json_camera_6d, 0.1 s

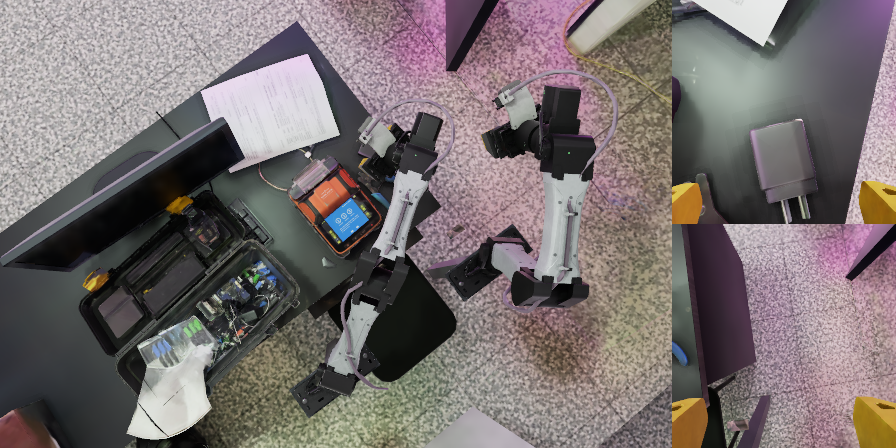R 341 -196 1185, -24 -32 92, 87 -48 6, 64. L 94 -175 1376, -43 -26 86, 60 -80 6, 71. Camera 1429, 0 -11 -99
{"right": {"position": [0.341, -0.196, 1.185], "rotation": [-0.425, -0.813, -0.399, 0.873, -0.485, 0.059], "gripper": 0.064}, "left": {"position": [0.094, -0.175, 1.376], "rotation": [-0.677, -0.540, -0.501, 0.596, -0.801, 0.057], "gripper": 0.071}}

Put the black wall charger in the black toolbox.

{"right": {"position": [0.341, -0.196, 1.185], "rotation": [-0.425, -0.813, -0.398, 0.873, -0.485, 0.059], "gripper": 0.063}, "left": {"position": [0.099, -0.178, 1.384], "rotation": [-0.667, -0.527, -0.527, 0.590, -0.805, 0.059], "gripper": 0.070}}
